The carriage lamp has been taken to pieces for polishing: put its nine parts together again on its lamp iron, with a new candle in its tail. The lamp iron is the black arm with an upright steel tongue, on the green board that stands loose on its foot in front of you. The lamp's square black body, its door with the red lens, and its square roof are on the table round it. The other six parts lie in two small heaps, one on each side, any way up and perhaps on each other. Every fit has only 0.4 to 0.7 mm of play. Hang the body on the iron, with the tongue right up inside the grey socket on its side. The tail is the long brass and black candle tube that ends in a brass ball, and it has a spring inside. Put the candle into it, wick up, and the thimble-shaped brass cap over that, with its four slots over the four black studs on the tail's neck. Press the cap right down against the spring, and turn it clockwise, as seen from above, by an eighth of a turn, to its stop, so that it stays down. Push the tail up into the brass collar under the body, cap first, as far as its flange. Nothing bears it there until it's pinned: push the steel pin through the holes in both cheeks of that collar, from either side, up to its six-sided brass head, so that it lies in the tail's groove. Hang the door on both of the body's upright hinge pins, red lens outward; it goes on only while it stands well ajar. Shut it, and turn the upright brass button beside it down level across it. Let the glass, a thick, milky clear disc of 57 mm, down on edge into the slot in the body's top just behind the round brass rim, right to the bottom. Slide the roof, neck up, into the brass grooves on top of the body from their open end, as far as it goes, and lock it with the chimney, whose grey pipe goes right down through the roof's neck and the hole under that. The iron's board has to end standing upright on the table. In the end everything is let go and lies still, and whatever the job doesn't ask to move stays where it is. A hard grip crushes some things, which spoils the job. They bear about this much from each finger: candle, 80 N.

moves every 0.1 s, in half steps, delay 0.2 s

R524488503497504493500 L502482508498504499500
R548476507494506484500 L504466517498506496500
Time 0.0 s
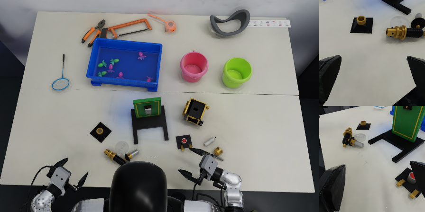C570 R523742288414527544547506588083e555716224 L428747283542552574584510446082e429708211

R566462511491510480500 L507448523497510493500
R571456514494510480500 L508444524497510493500
R575454517494512480500 L507442526497510493500
R554466513496508488500 L505458518499506494500
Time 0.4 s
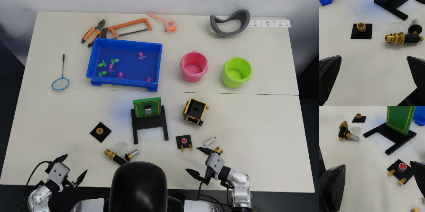C570 R531739289419538545550505586083e560711223 L429741285545553572582508443082e427706212

R549468512496508488500 L504462517499504494500
R550470510496508488500 L504464517499506494500
R555470511495510485500 L505462518499506494500
R548472509496510488500 L503466514499506494500
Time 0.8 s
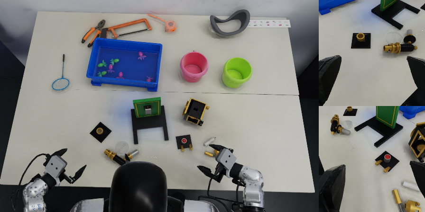C570 R541734290425547546554503584083e564705224 L430734289550552569579504439082e422704214

R540476508498508489500 L502472511
R532480509498506492500 L501476510
R528482508500504493500 L502480508501502498500
R525484506499504494500 L502482508
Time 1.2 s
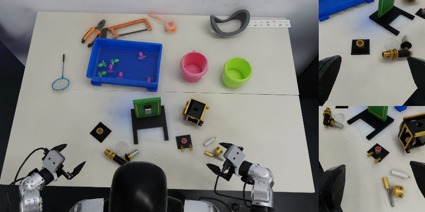C570 R547730291430554547557502582083e566701225 L430729291553552567577502437082e420702217

R523486505500504496500 L500484507500504500500
R523486505500506496500 L500484507
R522486507500506496500 L499484509
R520486506500504496500 L498486506501500498500
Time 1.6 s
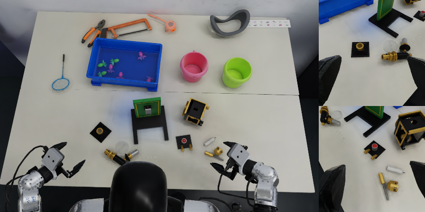C570 R551728292433557547558501581083e567699225 L431727292555552566576502436082e419701218

R516488505 L500490504
R511492505 L500492504
R507492504 L498494503
R507492504 L498494503
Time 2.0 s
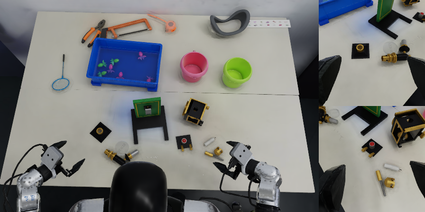C570 R553728292434558548559501581083e568698226 L431726292555551566576501435082e418701218

R507492504 L499494502
R507492504 L499496502
R505494503
R503496502
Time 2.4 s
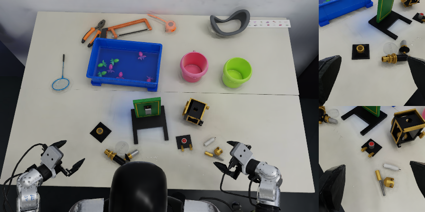C570 R553727292435558548560501580083e568698226 L431725293555551566576501435082e418701219

hold
hold
hold
hold
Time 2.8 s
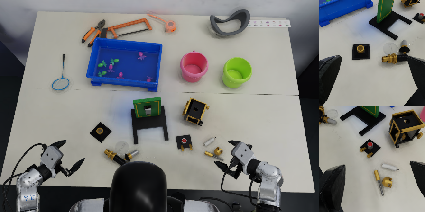C570 R553727293435558549560500580083e568698227 L431725293555551566576501435082e418701219

R493508526497496493500 L521496511503506495500
R487516551492492486500 L543494525508510491500
R481526568487490483500 L565494532510514488500
R483538568483490482500 L570498532510514485500
R484542566483490482500 L572498532510514485500
R493538541485494486500 L551502520505510489500
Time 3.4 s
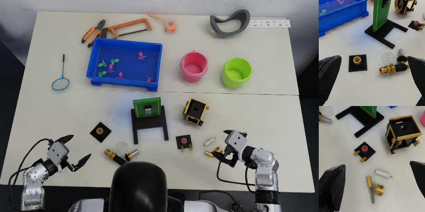C570 R550727303436563544555497584083e571696236 L438723297562544565572501431082e417703222

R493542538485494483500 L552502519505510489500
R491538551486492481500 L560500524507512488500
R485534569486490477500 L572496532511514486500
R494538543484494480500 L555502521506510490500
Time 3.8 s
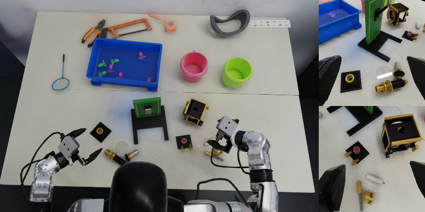C570 R547730314440571537550497587083e570696250 L448722302569536563567501426082e417707228

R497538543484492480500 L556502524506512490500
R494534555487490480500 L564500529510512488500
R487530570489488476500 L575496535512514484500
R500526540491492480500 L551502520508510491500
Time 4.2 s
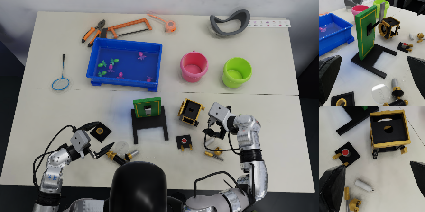C570 R544735324444578529545499589083e565698264 L458721308576527560562500422082e418712235

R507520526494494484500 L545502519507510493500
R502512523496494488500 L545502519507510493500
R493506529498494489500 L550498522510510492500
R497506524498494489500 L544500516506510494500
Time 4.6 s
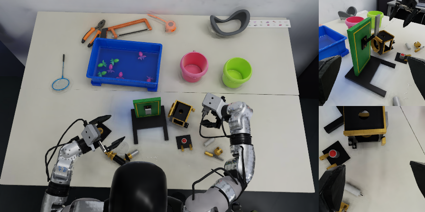C570 R543739332449583522541501591083e558697275 L467720312581518556557500418082e421716242

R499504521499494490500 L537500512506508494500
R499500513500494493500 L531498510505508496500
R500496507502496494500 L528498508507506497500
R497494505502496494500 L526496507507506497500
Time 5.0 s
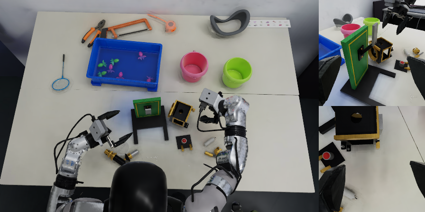C570 R542740335452585520540501592083e553696280 L473720316584513553554500416082e424719247

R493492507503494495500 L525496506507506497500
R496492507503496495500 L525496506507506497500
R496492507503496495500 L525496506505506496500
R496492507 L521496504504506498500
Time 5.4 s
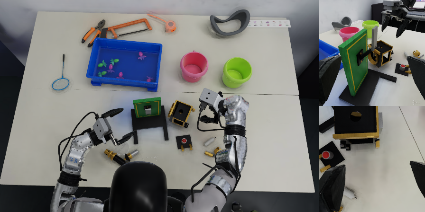C570 R542741335452586519540502592083e552696281 L476720318585510552552501415082e426720249

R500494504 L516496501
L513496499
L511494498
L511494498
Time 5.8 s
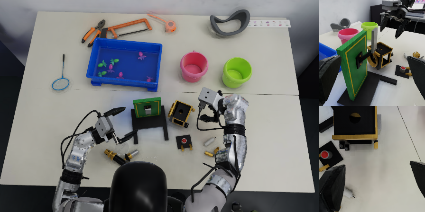C570 R542740336453586519538500592083e552695281 L477720318585509551551501414082e427721251

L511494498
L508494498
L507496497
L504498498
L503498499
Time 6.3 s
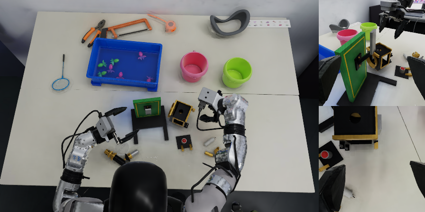C570 R542740336453586519538500592083e552695281 L478720318586508550550502414082e427721251

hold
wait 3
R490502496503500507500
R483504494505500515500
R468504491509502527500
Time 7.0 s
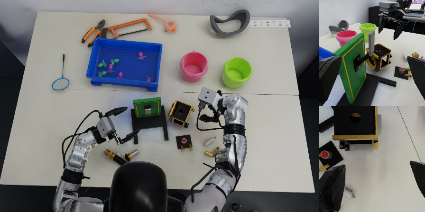C570 R542740336453586519538500593083e552696281 L479719318586508550550503413082e428721251

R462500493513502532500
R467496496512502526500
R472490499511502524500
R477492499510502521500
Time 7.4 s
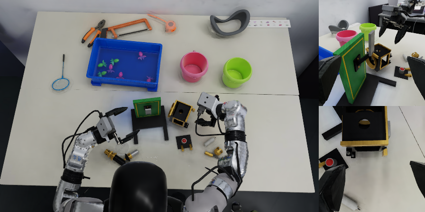C570 R538742333443579523538501592083e555700277 L479719318586508550550502413082e428721251

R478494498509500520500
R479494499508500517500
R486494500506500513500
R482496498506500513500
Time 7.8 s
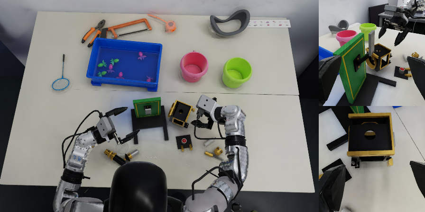C570 R534742333436572527539500592083e556703274 L479719318586508550550502413082e428721251

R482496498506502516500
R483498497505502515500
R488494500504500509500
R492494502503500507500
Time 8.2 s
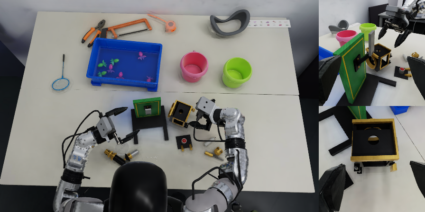C570 R532743332432567529539500592083e556705273 L479719318586508550550502413082e428721251

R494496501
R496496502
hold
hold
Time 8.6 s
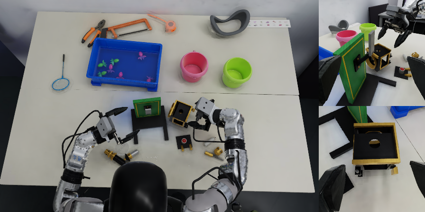C570 R531742332430566529539500592083e556705273 L479719318586508550550502413082e428721251

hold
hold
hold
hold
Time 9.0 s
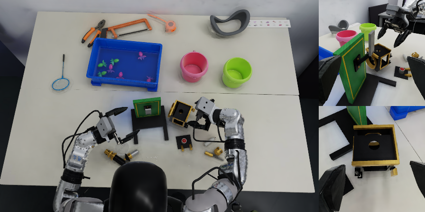C570 R531742332430564530539500592083e556705273 L479719318586508550550502413082e428721251

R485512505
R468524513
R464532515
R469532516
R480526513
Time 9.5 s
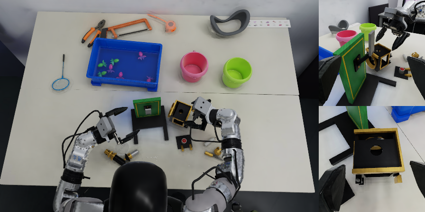C570 R527744333428563530539501592083e554707274 L479719318586508550550502413082e428721251

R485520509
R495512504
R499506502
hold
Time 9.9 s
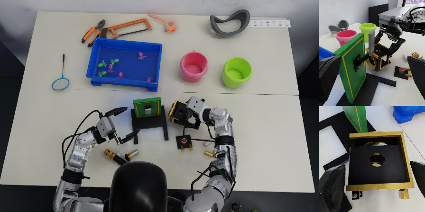C570 R523749335428563530540501592083e550708276 L479719318586508550550502413082e428721251

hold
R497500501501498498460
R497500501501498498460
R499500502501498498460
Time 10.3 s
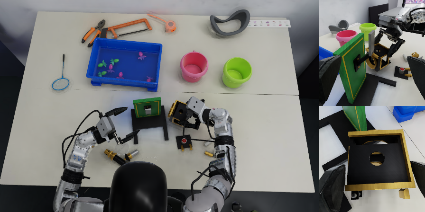C570 R523749335429563530540501592077e550708276 L479719318586508550550502413082e428721251

R499500502501498498460
R499500502501500498460
R500480500 L489498502500508500500
R500460500 L478496505500516500500
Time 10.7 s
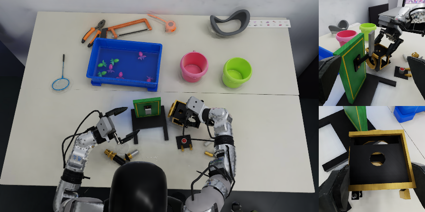C570 R523749335429564530539501592071e550708276 L479719318586508550550502413082e427721252

R494434491503490499490 L463492510500526500500
R484410488508478503490 L456488510500530500500
R483426489508480505490 L464492508498522499500
R482426487510474504490 L469494504498516499500
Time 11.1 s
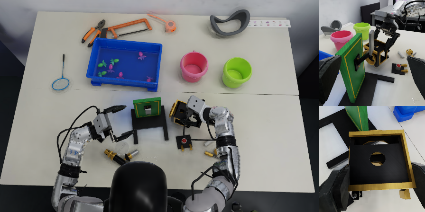C570 R524744334431567528537500593071e552706275 L476718319592509539539503408082e426719256

R481418481510468504490 L473494505499514497500
R487430487511474502490 L478492505501510498500
R484430480511472502490 L486496503
R483424475511468502490 L492498502
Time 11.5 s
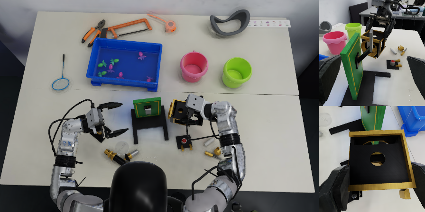C570 R521733331428566519522497597071e555702275 L471717319596509528527503404082e426716261

R487432483511474502490 L493496503
R484430480510472504490 L495494504
R487424475511468502490e508454510 L497496501
R488434481511472502490e510454506 L499496502
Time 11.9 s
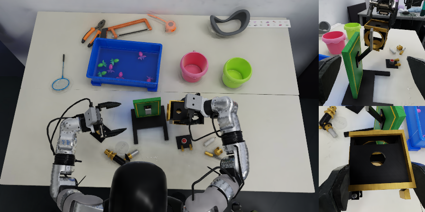C570 R519724328426567509506493600071e556698277 L470718320596509526526502404082e426715262

R486436477508470503490
R480432471506466502490
R491438480508476503490
R483440478505480503490
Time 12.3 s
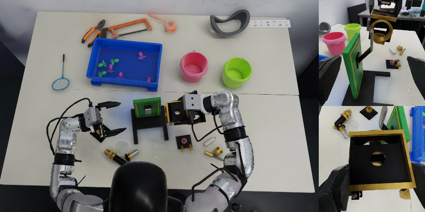C570 R516714324427568498487489599071e557692278 L470717320596508526526502404082e425715262

R469438471501478503490e500456504
R463432469502478504490
R448460470491494506490
R441488474486508508490
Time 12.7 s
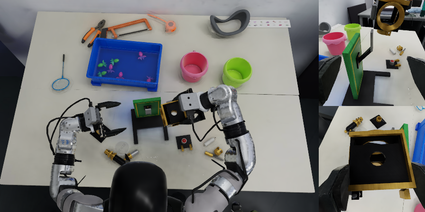C570 R512704320428569490473486595071e556686280 L470717320596508526526503404082e425715262

R436492478486514508490
R456490487491510506490e500482500 Le491492499
R465494492491510506490e500482500 Le491492499
R469496497493512507490
